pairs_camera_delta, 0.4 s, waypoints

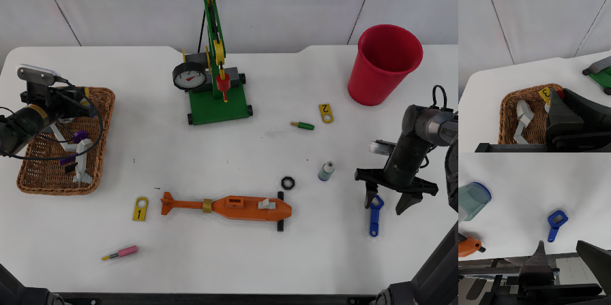R 347 117 817, -9 79 61, 97 20 -11, 62. L -360 -144 855, 23 -52 82, 97 22 -13, 15. Camera 853, -2 -43 -90

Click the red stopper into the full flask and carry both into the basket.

R: position x=+0 y=+0 z=+0 grip=+1 | L: position x=+1 y=+9 z=+23 rotation rx=+0.7 ry=-0.3 rz=+0.0 grip=-15
